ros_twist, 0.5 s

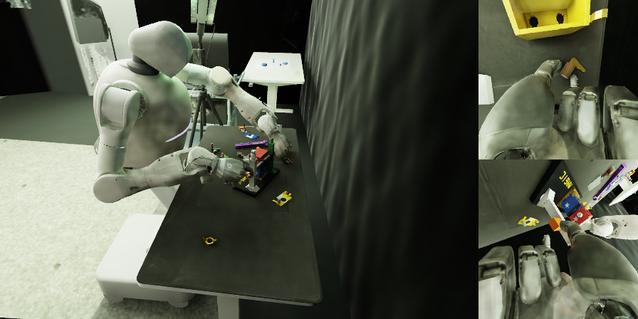R 418 -138 135, 36 52 -77, -84 55 -2, 35, tips -54 -73 197, -51 -116 196, -28 -80 96, -7 -84 89, 10 -90 78. L 613 188 19, 40 36 -84, 58 -81 -7, 34, tips -45 73 195, -44 116 196, -25 77 97, -6 79 93, 13 85 83. Camera 473 -1095 816, -6 84 -53, 100 7 0

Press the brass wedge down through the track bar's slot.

right_twist: {linear: {x: 0.000, y: 0.000, z: 0.000}, angular: {x: 0.00, y: 0.00, z: 0.00}}
right_gripper: {position: 0.037}
right_thumb: {thumb_x: 0.000, thumb_y: 0.000, thumb_z: 0.000}
right_index: {index_x: 0.000, index_y: 0.000, index_z: 0.000}
right_middle: {middle_x: 0.000, middle_y: 0.000, middle_z: 0.000}
right_ring: {ring_x: 0.000, ring_y: 0.000, ring_z: 0.000}
right_little: {little_x: 0.000, little_y: 0.000, little_z: 0.000}
left_twist: {linear: {x: -0.001, y: -0.001, z: -0.010}, angular: {x: -0.01, y: 0.00, z: 0.01}}
left_gripper: {position: 0.000}
left_thumb: {thumb_x: 0.008, thumb_y: 0.017, thumb_z: -0.007}
left_index: {index_x: 0.007, index_y: -0.021, index_z: -0.008}
left_middle: {middle_x: 0.000, middle_y: 0.000, middle_z: 0.000}
left_ring: {ring_x: 0.000, ring_y: 0.000, ring_z: 0.000}
left_little: {little_x: 0.000, little_y: 0.000, little_z: 0.000}
